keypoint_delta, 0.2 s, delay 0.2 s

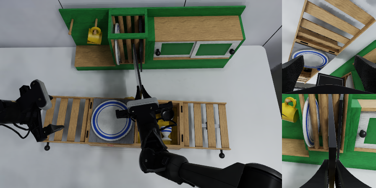R -4 626 245, -16 23 96, 99 1 16, 6. L -262 633 172, 42 88 22, -45 0 89, 94. Camera 799, 0 94 35, 100 0 0

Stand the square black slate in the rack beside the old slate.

R473491523532513502521514496 L500500500498500504502500496
